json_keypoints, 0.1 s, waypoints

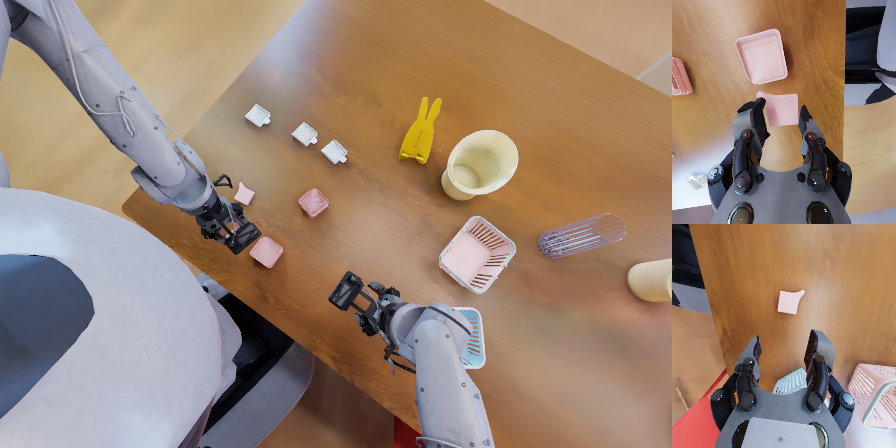R 289 -185 101, -8 41 -91, 98 20 0, 65. L 171 144 77, -1 -34 -94, -100 -1 1, 41. Camera 223 -144 847, 18 18 -97, 73 -68 1
{"right": {"points": [298.5, -235.2, 210.1, 247.1, -193.8, 101.2, 330.3, -177.2, 101.4]}, "left": {"points": [171.4, 184.9, 190.2, 140.1, 143.7, 77.7, 201.3, 144.1, 77.2]}}

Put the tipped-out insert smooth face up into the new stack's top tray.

{"right": {"points": [298.6, -235.4, 210.0, 246.8, -194.1, 101.1, 330.7, -177.2, 101.2]}, "left": {"points": [177.2, 166.7, 191.9, 155.7, 124.0, 79.3, 203.4, 126.8, 79.3]}}
